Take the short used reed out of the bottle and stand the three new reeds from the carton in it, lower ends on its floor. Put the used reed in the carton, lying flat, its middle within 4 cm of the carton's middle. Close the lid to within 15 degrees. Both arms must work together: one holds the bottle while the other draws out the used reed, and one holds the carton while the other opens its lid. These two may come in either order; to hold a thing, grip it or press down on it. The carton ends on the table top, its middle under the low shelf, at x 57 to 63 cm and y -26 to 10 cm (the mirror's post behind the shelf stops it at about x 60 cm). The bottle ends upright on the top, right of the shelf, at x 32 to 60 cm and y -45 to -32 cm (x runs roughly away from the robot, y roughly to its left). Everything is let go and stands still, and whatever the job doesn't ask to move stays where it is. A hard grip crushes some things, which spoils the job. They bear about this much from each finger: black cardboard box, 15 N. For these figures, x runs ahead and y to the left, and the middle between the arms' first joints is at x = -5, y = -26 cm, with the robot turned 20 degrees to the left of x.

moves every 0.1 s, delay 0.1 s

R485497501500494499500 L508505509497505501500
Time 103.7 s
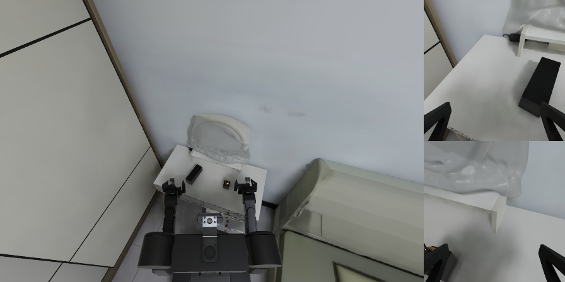C551 R552770377499537593600501501099e564782261 L436770375497537593600503502099e427781259

R469490504500487497500 L518510517492510501500
R467488504501486497500 L518509521493510502500
R469483507503487497500 L516509521494510503500
R466481508502486496500 L519516520491512502500
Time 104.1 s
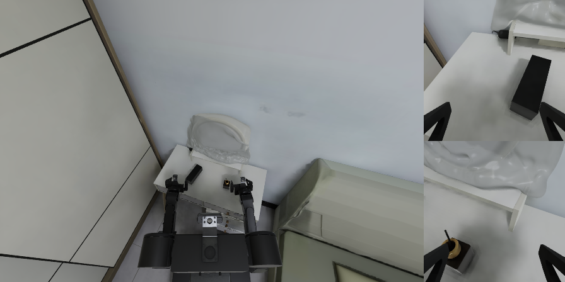C551 R544771376488540591599500513099e565781262 L441771380504542590600503494099e426781265

R467482507502486497500 L516514519492511502500
R468481507503486497500 L515512520492510503500
R467485506502486496500 L517515520490511503500
R469485506502487497500 L516513519492510503500
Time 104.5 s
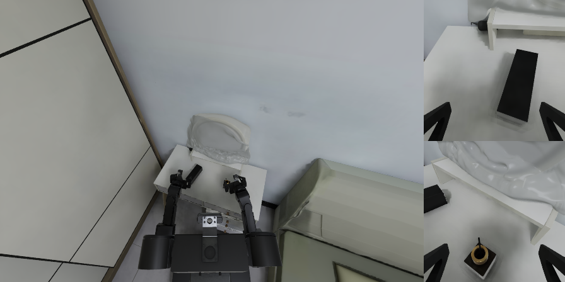C551 R530766378471541586594496534099e568781270 L450776388519553582597503476099e422779278

R469487506502486497500 L514513520492510503495
R470491506501486496500 L516516518491511502495
R473493506501488496500 L513514519492509503500
R477493506501490497500 L509512515493507503500
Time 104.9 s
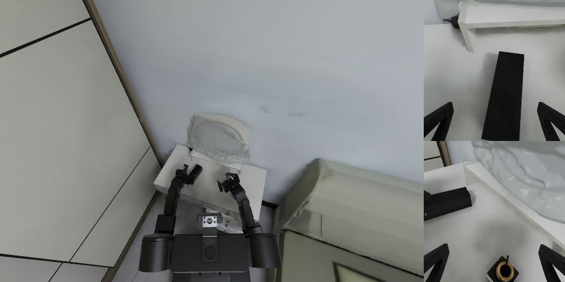C551 R517763378457542580586492551099e569779278 L458779396529561573592502462094e421775289

R482496504501492498500 L507512511494506502500
R485496504501493498500 L505510508495505502500
R488496503501494498500 L503509506496504502500
R490495504501496498500 L502507505497504502500
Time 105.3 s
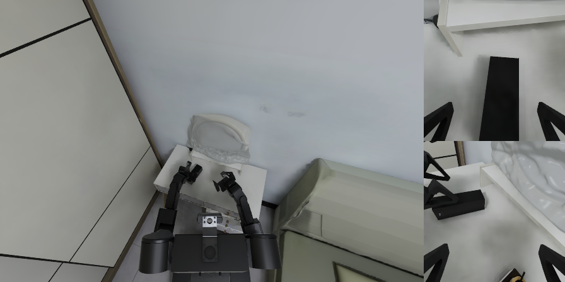C551 R510762379449544574580491559099e569779283 L462782401533566567589501455094e421773297

R492496504501496499500 L501506504497503502500
R491496503501496499500 L501506504497503501500
R492496503501496499500 L501505504497503501500
R491494503502496499500 L501506505497503502500
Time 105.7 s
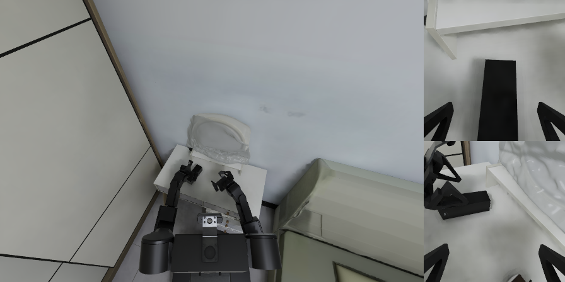C551 R507762379447545572577491563099e569778286 L464783402536568564587500451094e421771300

R493495504502497499500 L500504503498502501500
R496495504 L499504501
R498496503 L498504499
R498496503 L498504499
